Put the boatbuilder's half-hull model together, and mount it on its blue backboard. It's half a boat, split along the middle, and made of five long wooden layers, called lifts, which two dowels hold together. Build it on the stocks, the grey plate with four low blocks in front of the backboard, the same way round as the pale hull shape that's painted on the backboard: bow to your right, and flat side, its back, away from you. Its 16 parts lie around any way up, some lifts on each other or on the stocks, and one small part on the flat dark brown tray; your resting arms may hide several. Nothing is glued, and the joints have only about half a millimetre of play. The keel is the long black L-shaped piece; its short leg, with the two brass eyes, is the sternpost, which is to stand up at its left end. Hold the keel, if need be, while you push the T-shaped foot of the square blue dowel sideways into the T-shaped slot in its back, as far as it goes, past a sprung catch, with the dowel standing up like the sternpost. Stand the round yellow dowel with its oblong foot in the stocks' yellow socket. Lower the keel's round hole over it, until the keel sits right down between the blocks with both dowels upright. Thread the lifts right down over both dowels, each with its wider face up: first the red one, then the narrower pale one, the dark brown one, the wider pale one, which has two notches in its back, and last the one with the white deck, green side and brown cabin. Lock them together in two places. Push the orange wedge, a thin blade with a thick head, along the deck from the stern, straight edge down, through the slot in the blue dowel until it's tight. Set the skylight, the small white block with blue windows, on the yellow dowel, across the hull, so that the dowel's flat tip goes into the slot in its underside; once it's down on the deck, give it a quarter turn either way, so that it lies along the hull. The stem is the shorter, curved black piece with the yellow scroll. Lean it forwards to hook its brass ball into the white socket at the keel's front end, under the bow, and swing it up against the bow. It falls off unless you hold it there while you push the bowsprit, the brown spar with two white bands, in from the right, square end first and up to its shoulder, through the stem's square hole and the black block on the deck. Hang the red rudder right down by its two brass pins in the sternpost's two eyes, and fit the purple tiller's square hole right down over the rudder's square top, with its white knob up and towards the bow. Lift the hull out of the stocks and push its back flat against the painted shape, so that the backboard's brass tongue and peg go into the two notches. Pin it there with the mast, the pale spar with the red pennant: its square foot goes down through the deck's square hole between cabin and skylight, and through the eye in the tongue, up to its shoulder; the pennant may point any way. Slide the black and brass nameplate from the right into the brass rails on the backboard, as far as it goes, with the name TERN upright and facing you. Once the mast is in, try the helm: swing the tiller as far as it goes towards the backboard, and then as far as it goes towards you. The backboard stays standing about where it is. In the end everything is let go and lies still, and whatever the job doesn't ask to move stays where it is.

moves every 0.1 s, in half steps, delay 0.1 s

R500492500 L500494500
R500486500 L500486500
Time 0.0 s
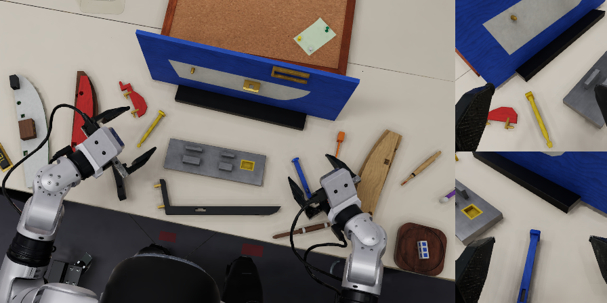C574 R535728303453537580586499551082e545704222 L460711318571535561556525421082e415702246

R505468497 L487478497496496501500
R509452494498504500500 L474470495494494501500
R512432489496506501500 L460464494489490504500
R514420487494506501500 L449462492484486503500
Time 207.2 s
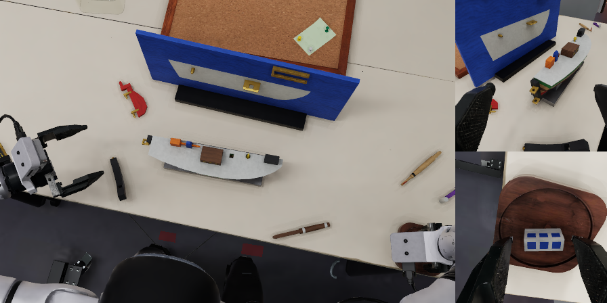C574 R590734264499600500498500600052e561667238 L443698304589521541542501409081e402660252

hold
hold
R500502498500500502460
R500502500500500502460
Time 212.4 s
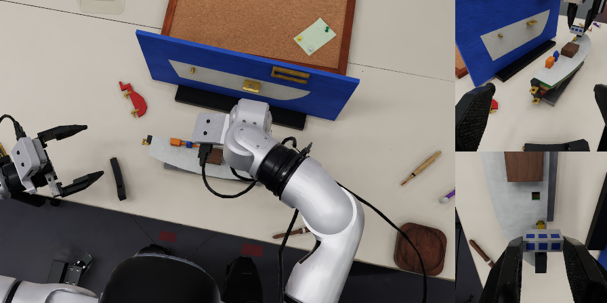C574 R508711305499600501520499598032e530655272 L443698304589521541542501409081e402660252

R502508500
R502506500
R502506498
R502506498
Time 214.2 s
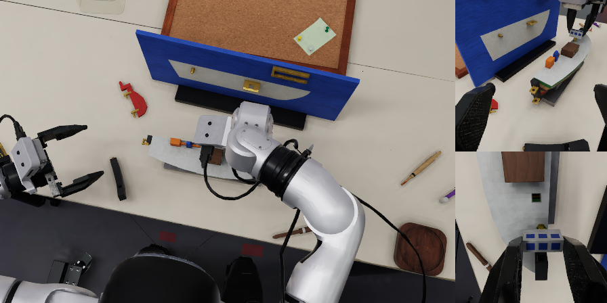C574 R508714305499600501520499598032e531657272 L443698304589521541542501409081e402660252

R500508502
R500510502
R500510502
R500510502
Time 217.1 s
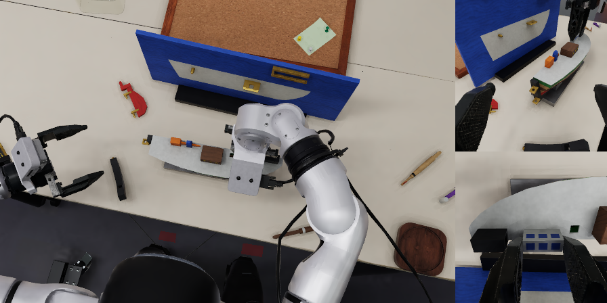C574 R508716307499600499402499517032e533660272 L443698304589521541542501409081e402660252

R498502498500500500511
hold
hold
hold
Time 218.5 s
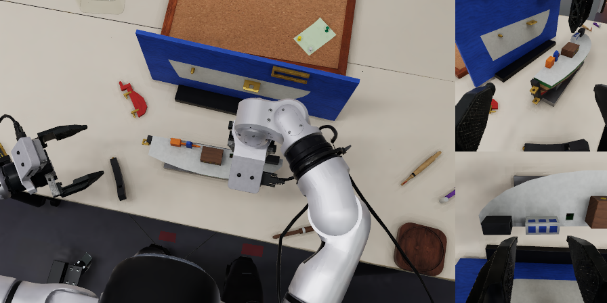C574 R509710307499600499402500518043e533657271 L443698304589521541542501409081e402660252

R494492499
R494494499
R494494501
R494494501
R496494501
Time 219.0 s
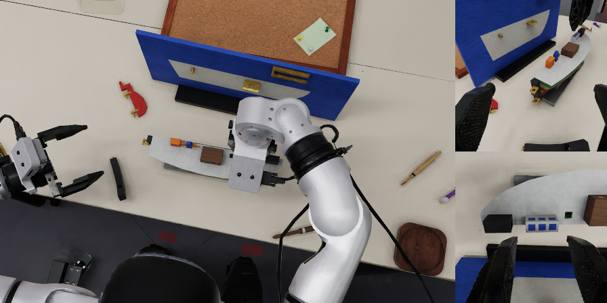C574 R508709307499600499402499518043e533656271 L443698304589521541542501409081e402660252

R498496500
hold
hold
hold
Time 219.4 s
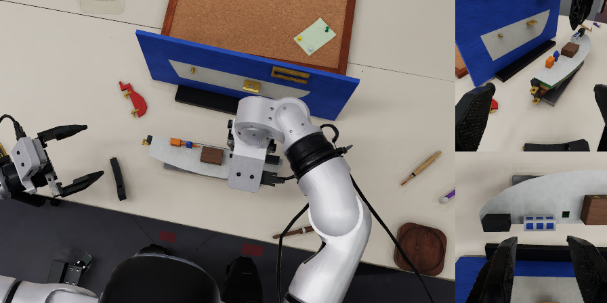C574 R508709307498600499402498517043e533656271 L443698304589521541542501409081e402660252

R503498497496508509538 L503506497503508505460
R509494492493516516538 L505512495509516512460
R516492486491526524524 L508520490513528522466
R519492484487532527505 L509524486514534526485
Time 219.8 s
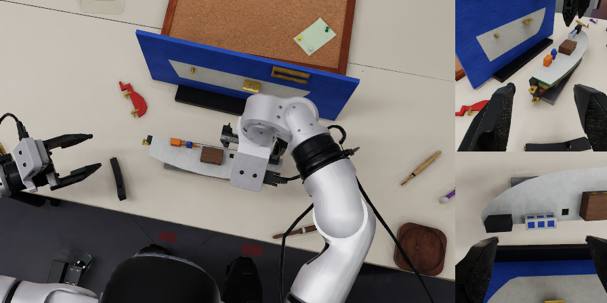C574 R509708306492600498403493523078e535656270 L443699304590522537536505407043e402661253

R521490475484540540500 L508530482516544537495
R527486472482548549500 L510536479518550547500
R532484469481554555500e564504447 L507536476520552557500
R524486468482552557500e558506445 L504532471519552559500
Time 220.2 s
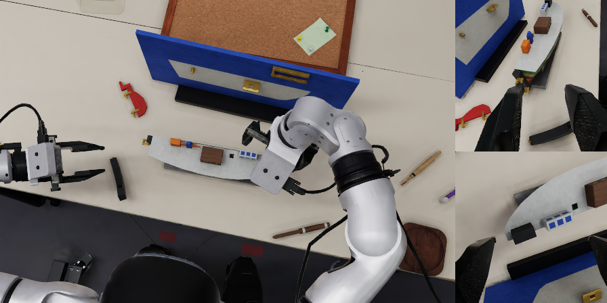C574 R516706302469595494417476549081e545657263 L446704301591539515507521402033e402664255

R527494466482554557500 L502528469519554559500
R528500467482554559500 L504522469518558555500
R529498471483556557500 L500526473518558554500
R529498473485556556500 L501530477517560552500
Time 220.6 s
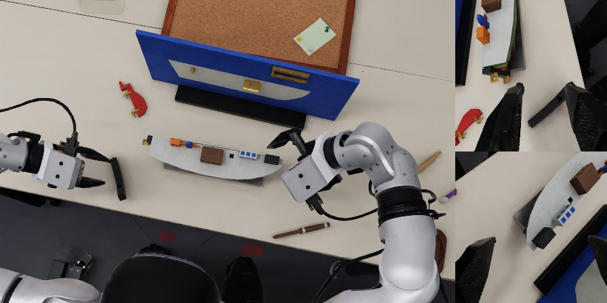C574 R522705297438579502450459576081e555659252 L447708296574567493467528410033e403663257

R531496475487558554500 L505536485517560552500
R532496477487558554500 L504538491517562552500
R532494477485558554500 L502540491517560552500
R532492477485558554500 L500540490518560554500
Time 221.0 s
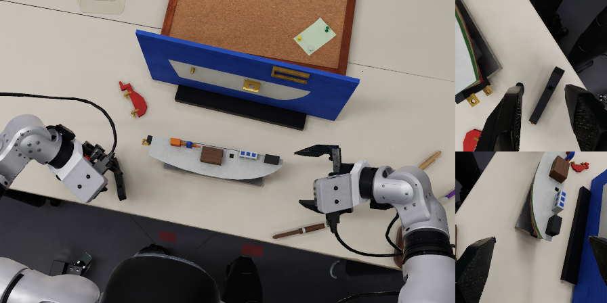C574 R528704292421557522494458590081e560661241 L448714293546586479429521432033e406668263

R533488474485558554500 L498532490516554548500
R535486474483558555500 L494522491517548541500
R537484472483560555500 L494516493515536530500e512488520
R539484471483562553500 L497510495512528520500e509480514
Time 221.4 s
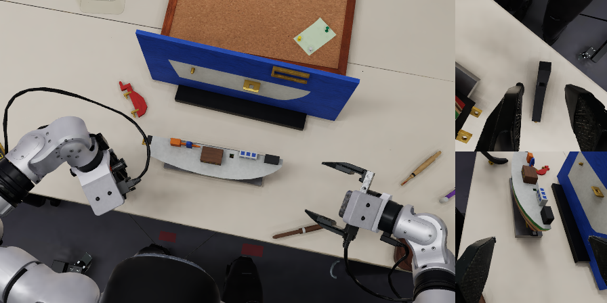C574 R535702288419535547538472588081e562661231 L448719291514596478409504459033e409671269

R535490474483556545500 L499508496504514511500
R532496477482550539500 L499506494501506504500
R525502482484538530500
R521506483486530521500 L505496503
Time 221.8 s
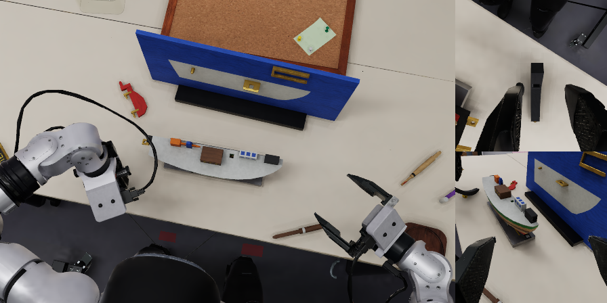C574 R540699285430521569569492572081e561658224 L447720290506598480406499467033e410669270

R510508488490518512500 L505498503e503482505
R506510489493510506500 L503498503e503482505
R502510491495504503500
R502512491 L503502493
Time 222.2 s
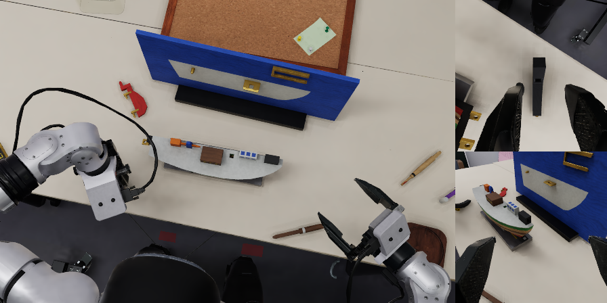C574 R542699284436518574575499566081e561657222 L447720291505598481405499468033e410667271

R502512491 L504496501
R500512490 L504496501
R501508494
R501504496
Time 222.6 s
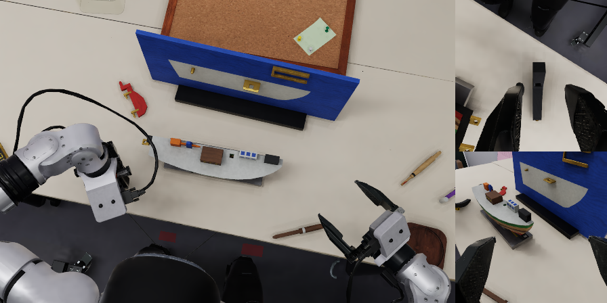C574 R542700283436519575576500565081e561657222 L448720291506598480405500468033e410667271

R502502498
hold
hold
hold
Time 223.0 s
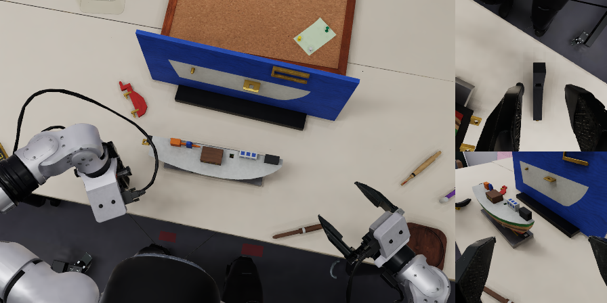C574 R542700283436519575576501565081e561657222 L448720291506598481405500468033e410667271

L502516500498500500500
L504528499
L502536500
L498526500
L498522500
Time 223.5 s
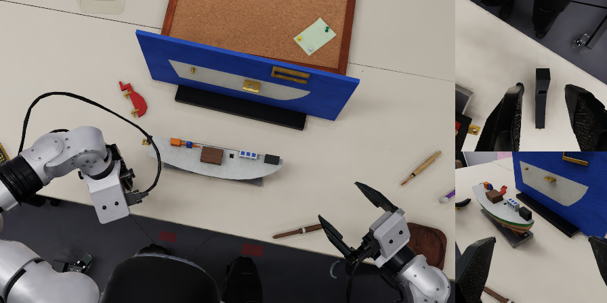C574 R542700283436519575576501565081e561657222 L448724290507598479405500468033e411668271

L500520500e506498507
L500524498e506498509
L497522497
L495522495
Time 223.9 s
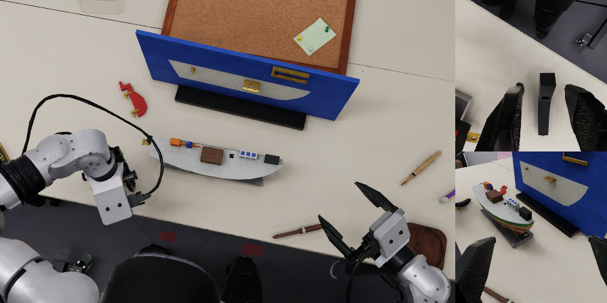C574 R542700283436519575576501565081e561657222 L449727290507598480405500468033e412668272

L498520498
L499518496
L500514498
L498508498
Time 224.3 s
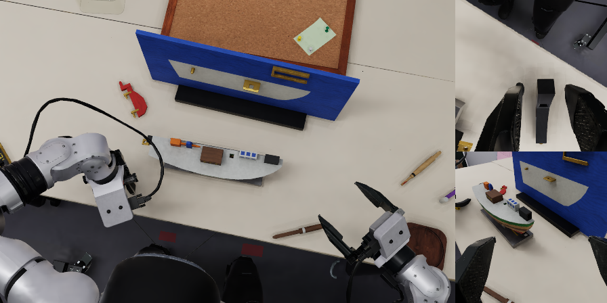C574 R542700283436519575576501565081e561657222 L449729289507598480405500468033e412669272

L498506500
L498504498
L498504498498502502466
L498504498498502502466
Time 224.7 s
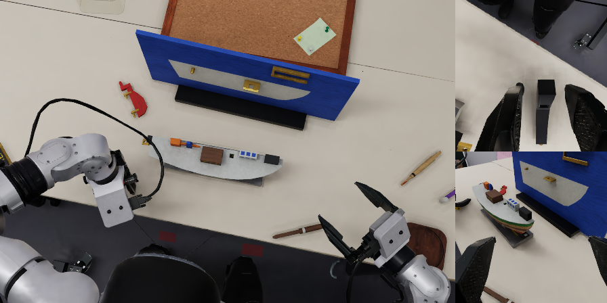C574 R542700283436519575576501565081e561657222 L449730289507598480405500468026e412669272

L498504500498502502481
L500504500498500502488
L500502500498500500488
L498502498500498500488
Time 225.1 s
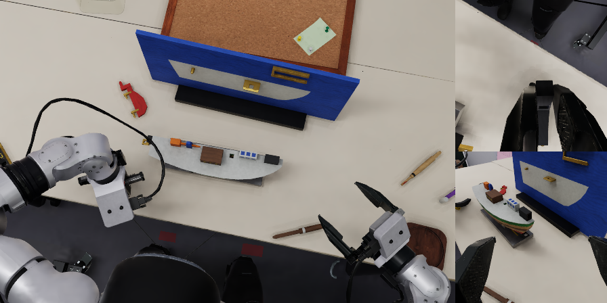C574 R542700283436519575576501565081e561657222 L449730289506598479405499469012e412669273

L498502498
hold
hold
hold
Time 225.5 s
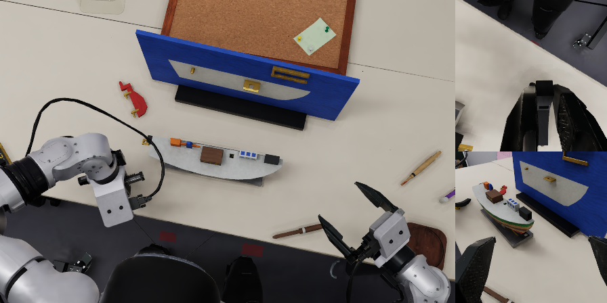C574 R542700283436519575576501565081e561657222 L449730289506598479405500469012e412669272

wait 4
R491514506500504500500 L498496498
R484528512500510502500 L498490498
R471544518503514503500 L502470502500496500490
R466552522505518505500 L513454503501494496490
R447564520501534504500 L522434510505490493490
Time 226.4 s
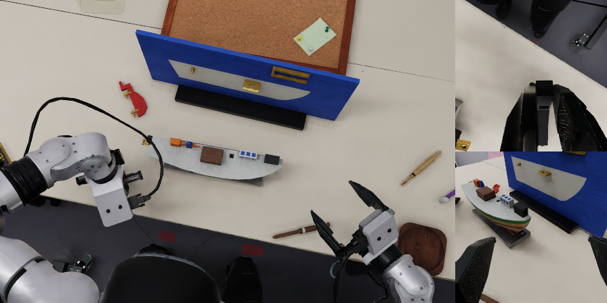C574 R540706286442519579581503558081e562661225 L449727290506598480406499467012e412668272

R435572514496550501500 L525424511506488491490
R425570504493558497500 L555408527508478482490
R418568497495560495500 L580400540509468474490
R429548495498554492500 L609404542503464465490
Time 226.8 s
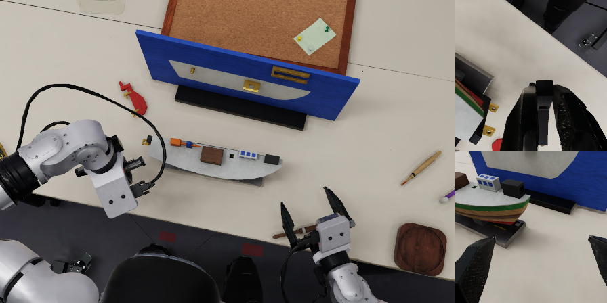C574 R530720288471523593596505529081e562672231 L455714294514598486409507458012e412663273

R441532494500548492500 L622412533498464462490e541480538
R465516497502536491500 L633428529489466459490e555486546
R469510498501526494500 L634440527485466460490
R485502499503514495500 L640462532481464461490
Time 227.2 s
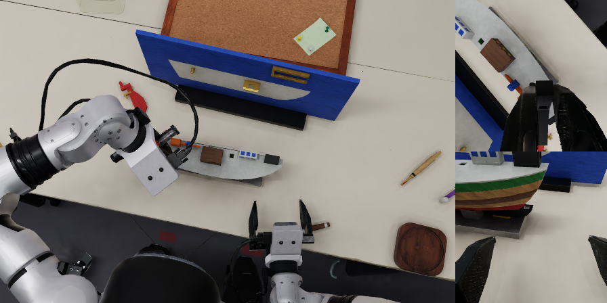C574 R521728287499526596600501501081e557687235 L477700300537592490422525442012e420661279

R487496499e493516487 L640468544485460460490
R494492499e500506482 L639486556486454462490
R490490502 L635498567488448464490
R487486507505494503500 L633520549477448470490
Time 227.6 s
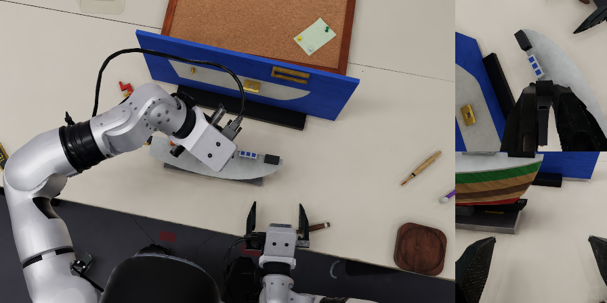C574 R521729287506527596600498494081e556691234 L502698306559580491444533424012e435665287

R486492503503494503500 L629538530466448475490
R490496500 L609544495457458483490
R494498499 L589542475457468491490
R496498499 L563528468466480495490
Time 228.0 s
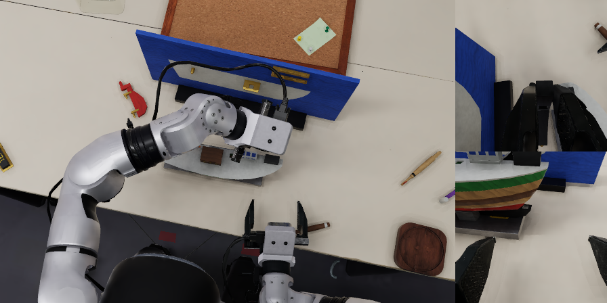C574 R520728287504525597600499496081e556691234 L524706308570571493470520407012e452673288

L548520467473486498490
L532512477481490498490
Re499504488 L529508475483494497490
Re499504488 L519502482489498498490
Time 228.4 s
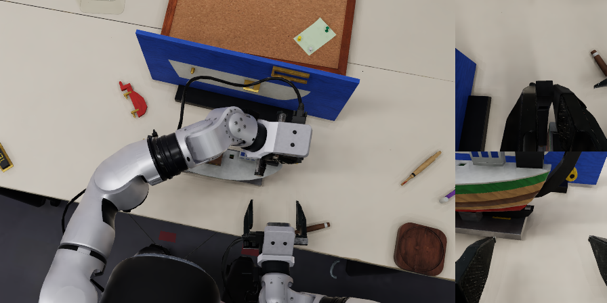C574 R519728287503525597600500497081e556691234 L532711304572569490481506402012e459676286

L513496483493502497490
R501496504 L508494482495506497490
L508494482495506497490
L508494482496506499490
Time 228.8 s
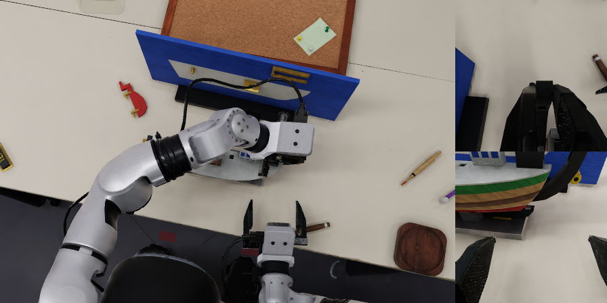C574 R519728287503525597600500497081e556691232 L533712303572569489482503402012e461676286

L508492490
L505492495
L503492497
L504494499
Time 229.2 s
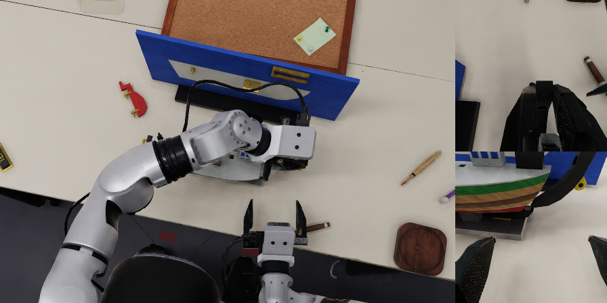C574 R519727287503525597600500497081e556691232 L533711302572568487481502402012e461676285

L502496500
hold
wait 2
L496498499499500496490
L493496495498502492490
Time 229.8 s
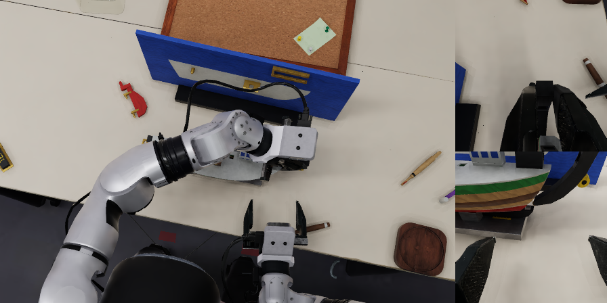C574 R519728287503525597600500497081e556691232 L534711301572568487480502402012e461676285

L493498495499502494490
L495502497
L496502499
L496502501
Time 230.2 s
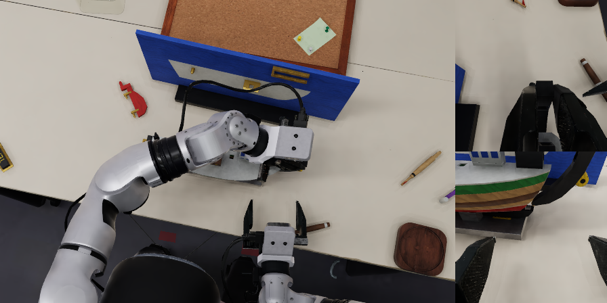C574 R519728287503525597600500497081e556691232 L533710301574566486479502402012e459677286

L498504498
L498504498
hold
L498504500
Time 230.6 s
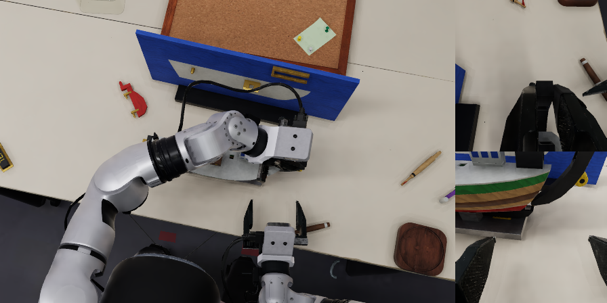C574 R519728287503525597600500497081e556691232 L532710301574566486479502402012e459677286

hold
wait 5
L498502500502498500490
L496504501
L496502499
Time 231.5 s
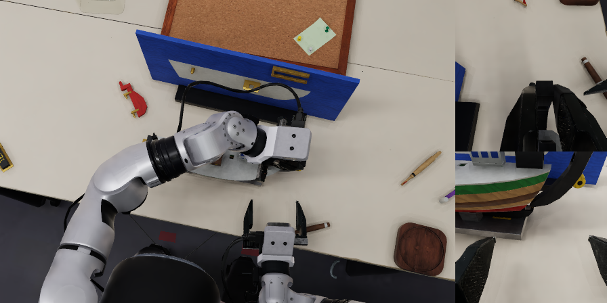C574 R519728287503525597600500497081e556691232 L532711301574566487480502402012e458678286

L496502499
L496502501
L496504501
L496504499
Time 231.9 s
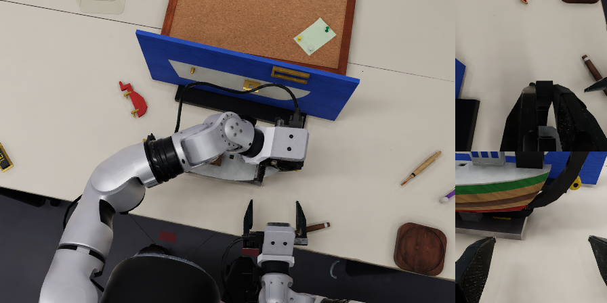C574 R519728287503525597600500497081e556691232 L531711301574566487480503402013e457678286

L494506499
L494508499
L498504498
hold
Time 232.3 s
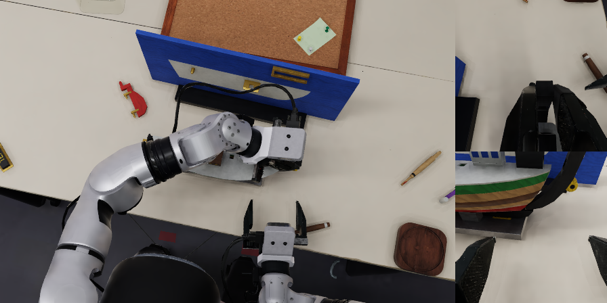C574 R519728287503525597600500497081e556691232 L531712301575565487481503402013e457679286

hold
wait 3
L496500501499500496490
L494498501496500493490
L492496502496500491490
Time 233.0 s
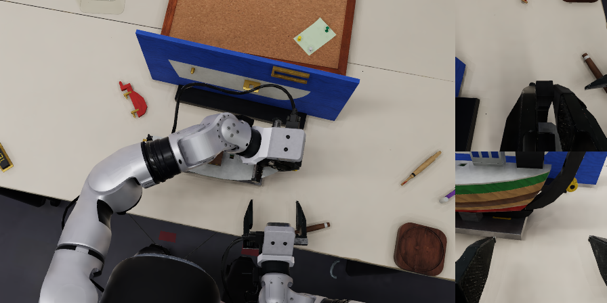C574 R519728287503525597600500497081e556691232 L530712301575564487480503402013e456679286

L492498502496500491490
L490496502497500488490
L490496502497500488490
L490496502496500489490
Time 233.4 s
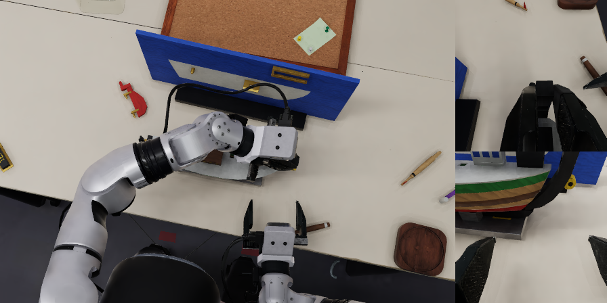C574 R519728287503525597600500497081e556691232 L529711302579559486480503402013e453681286

L490498502496500489490
L492496502496500489490
L490496502496500489490
L490498502496500489490
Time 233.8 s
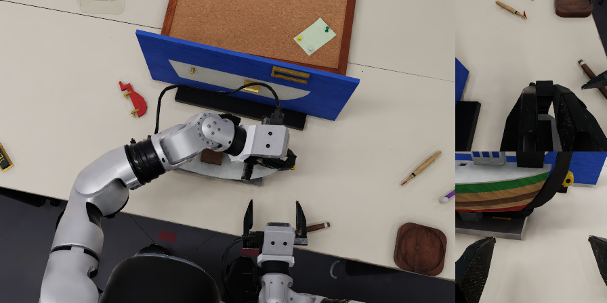C574 R519728287503525597600500497081e556691232 L528710302583553484479504402013e450683285

L491498504496500489490
L495500503497498495490
hold
hold
